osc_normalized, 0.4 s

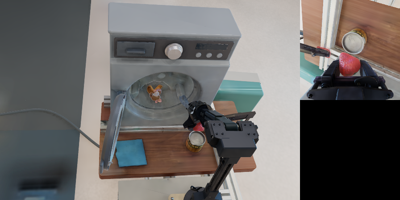R 289 -47 140, 20 -28 -94, -28 90 -32, 37. Camera -205 246 922, 61 -13 -78, -7 -99 11

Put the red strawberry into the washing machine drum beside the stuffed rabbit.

[0.116, 0.301, 0.036, -0.129, -0.007, 0.417, 1.00]
